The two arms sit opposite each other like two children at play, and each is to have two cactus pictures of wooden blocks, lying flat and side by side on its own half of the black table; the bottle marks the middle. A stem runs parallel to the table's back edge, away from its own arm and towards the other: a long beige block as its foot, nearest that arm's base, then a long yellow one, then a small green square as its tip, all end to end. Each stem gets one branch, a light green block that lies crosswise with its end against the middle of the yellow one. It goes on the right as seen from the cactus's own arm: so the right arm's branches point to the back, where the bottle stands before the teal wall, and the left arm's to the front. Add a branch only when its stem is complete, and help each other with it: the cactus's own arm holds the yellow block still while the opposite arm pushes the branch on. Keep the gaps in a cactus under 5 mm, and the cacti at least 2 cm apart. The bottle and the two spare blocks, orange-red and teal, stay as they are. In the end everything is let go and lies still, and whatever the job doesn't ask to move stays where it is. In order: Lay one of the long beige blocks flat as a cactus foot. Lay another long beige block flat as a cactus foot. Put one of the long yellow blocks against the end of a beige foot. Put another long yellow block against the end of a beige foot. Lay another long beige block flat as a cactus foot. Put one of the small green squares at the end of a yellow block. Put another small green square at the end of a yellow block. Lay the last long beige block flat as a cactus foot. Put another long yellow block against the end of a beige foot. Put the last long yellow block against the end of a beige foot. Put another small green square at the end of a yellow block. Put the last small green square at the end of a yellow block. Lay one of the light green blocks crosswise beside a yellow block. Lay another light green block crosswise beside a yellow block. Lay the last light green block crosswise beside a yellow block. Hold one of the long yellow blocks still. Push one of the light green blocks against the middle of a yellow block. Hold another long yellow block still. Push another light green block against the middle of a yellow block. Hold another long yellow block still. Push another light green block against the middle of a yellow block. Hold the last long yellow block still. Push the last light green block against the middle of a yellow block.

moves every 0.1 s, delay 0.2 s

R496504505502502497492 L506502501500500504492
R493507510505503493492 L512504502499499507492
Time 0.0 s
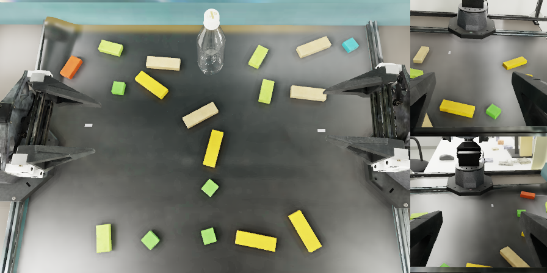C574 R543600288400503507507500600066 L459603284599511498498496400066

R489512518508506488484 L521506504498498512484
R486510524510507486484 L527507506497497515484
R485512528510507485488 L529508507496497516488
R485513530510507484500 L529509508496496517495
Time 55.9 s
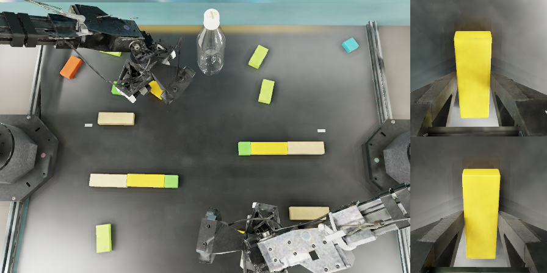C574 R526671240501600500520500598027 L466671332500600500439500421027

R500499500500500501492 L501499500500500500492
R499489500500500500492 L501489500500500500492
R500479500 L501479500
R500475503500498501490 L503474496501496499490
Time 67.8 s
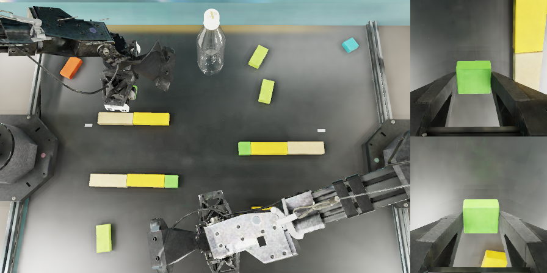C574 R507663246502600501484499599029 L458662323499600500490500400028

R517495512499507501490 L540498481501498499490
R517497512499507502490 L540500481500498499490
R516498512499507502490 L540500482500498498490
R515502511499507501490 L537502484501498498490
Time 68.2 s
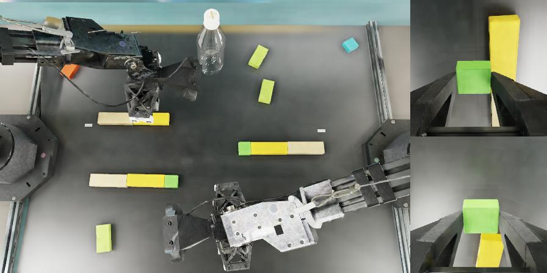C574 R513663250501600501492499600029 L471662316499600500493500400028

R513505509500507501490 L532504486501498498490
R511506508500506501490 L527504488
R507503505500504501490 L520501492
R504505503 L513503496
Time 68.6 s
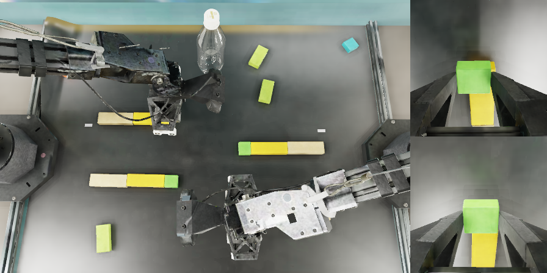C574 R518665253501600501500499600029 L480665311499600500496500400028

R502507503 L508505499
R502509502 L506506499
R503509502 L504505499
R505510502 L500505499
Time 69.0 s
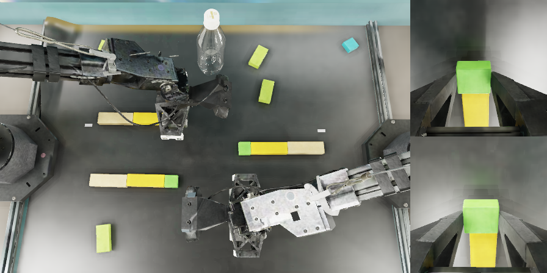C574 R518667254500600500502500600029 L483668310500600500496500400028

R507510501 L497504499
R508510501 L496503499
R508509501 L497502500
R505506501
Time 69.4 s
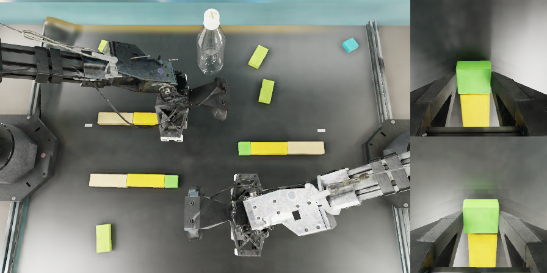C574 R520669254499600500502500600029 L481671310500600500496500400028

R504504500
R503503500
R504503500
R503503500
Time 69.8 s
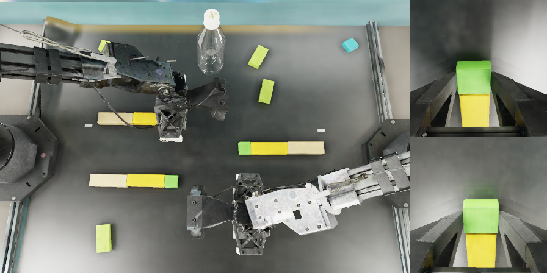C574 R520670254499600500502500600029 L481671310500600500496500400028

R502502500
R502502500
R501502500
hold
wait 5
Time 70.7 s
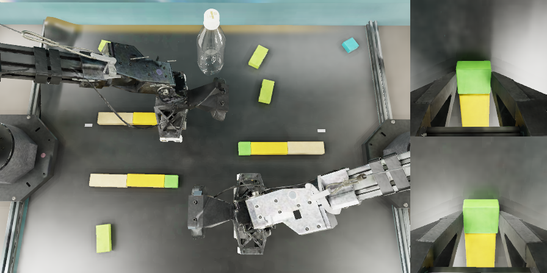C574 R521671254500600500503499600029 L481671310500600500496500400028

hold
R500499499499500500515 L500498500500499500516
R500499499499500500515 L500497500500499500516
R500491500500499500511 L500489500500499500512
R500483501 L500479500
R500477511500495501500 L498473506500501499500
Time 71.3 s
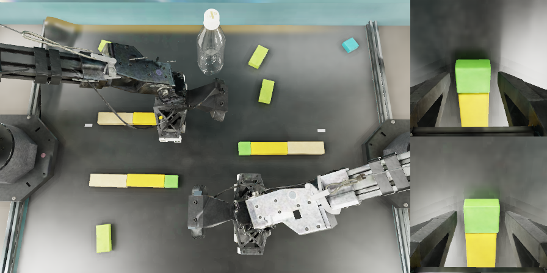C574 R521671254501600500502500600042 L480671310499600500497500400043

R497472520499491504500 L496470512501502498500
R499478533499489505500 L492476520501502499500
R502484542499490504500 L489482524501502500500
R503489545499490504500 L485487525501503500500
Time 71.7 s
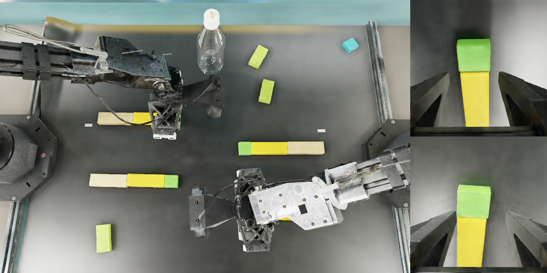C574 R522665261500600500489500599042 L477664313496600500494499400043

R502491534499493504500 L489489519
R503493533499493503500 L489490519501502500500
R503494535499491504500 L486492520
R504494542499490504500 L483493524501502501500
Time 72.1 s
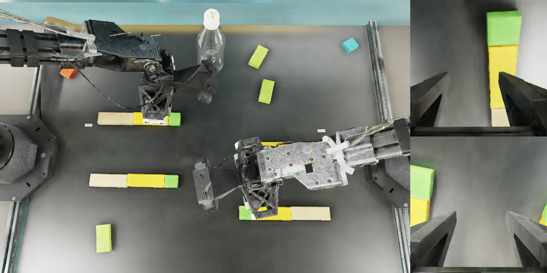C574 R524664272498600500478500598042 L473663318495600500491500400043

R503495534499494503500 L488493519
R503495532499494503500 L488493519501502500500
R504495534499491503500 L487493519501503500500
R504494541499490504500 L484493523501503501500
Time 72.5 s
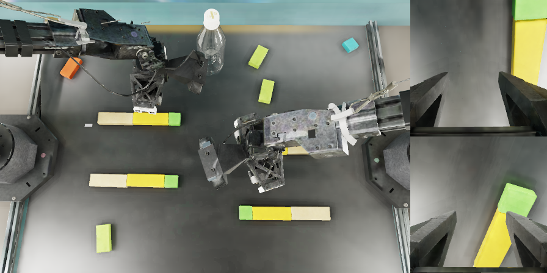C574 R525664286496600498464500593042 L467663325492600500488499401043

R503495534499494503500 L487494519
R503496533498494503500 L487494519501502500500
R504496534498491503500 L486493520501503500500
R505496541498490504500 L483493524501502501500
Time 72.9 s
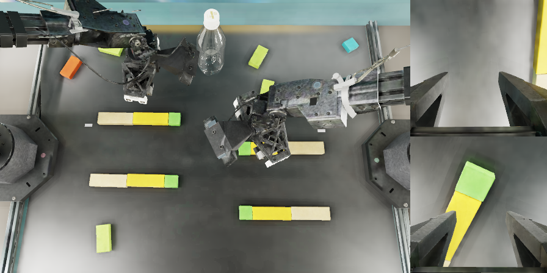C574 R526663296494600496454501589042 L462663331490600501485499401043

R503496534499494503500 L487493519
R503497532499494502500 L487494518501502500500
R501496534498491503500 L486494519502503501500
R502498541498490503500 L483494523502503501500
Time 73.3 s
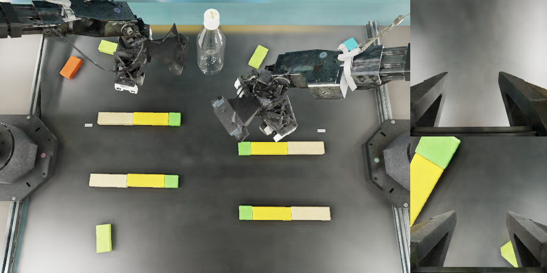C574 R528663310492599494442500581042 L456663338488599501482499402043

R502499535498495502500 L487494519
R502499533498494502500 L487494519501502500500
R502498535498491502500 L485494520501502501500
R503498541498490502500 L483494523502502501500
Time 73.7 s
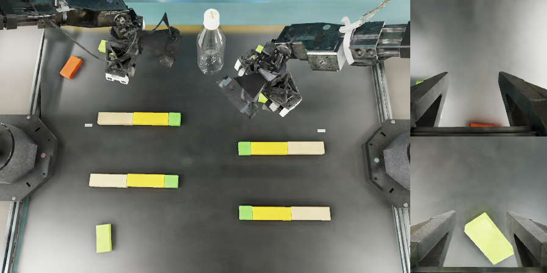C574 R530663322491599491432501573042 L451663344486599502478499402043

R502498534498494502500 L487494519
R502500533498494502500 L487496519501502501500
R501500534498492502500 L486497520501503501500
R502500535498492502500 L486498521502502501500
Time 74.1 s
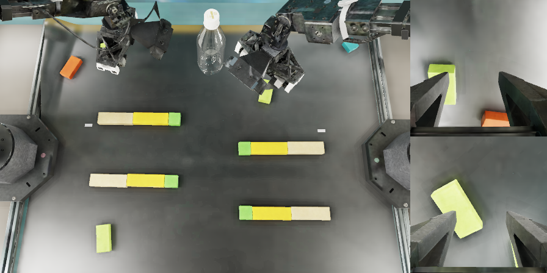C574 R531663334491599488424501565042 L445663349484599503476499403043

R503500533498494502500 L487500520502501501500
R502500521498497501500 L493500513
R501500517499496501500 L495501511501502500500
R499500515499495502500 L495503510
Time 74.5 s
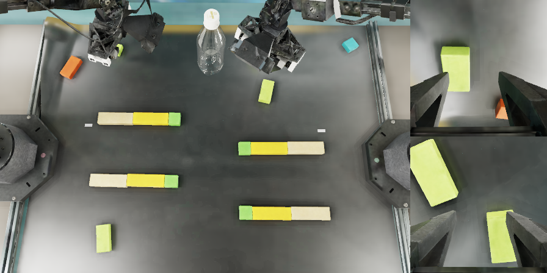C574 R533664343491599486419501559042 L441663354482598505475500403043

R500500515499496502500 L494504511500501501500
R501500515499497501500 L494503510
R500499513 L496502508501501501500
R500500511499498501500 L498500509
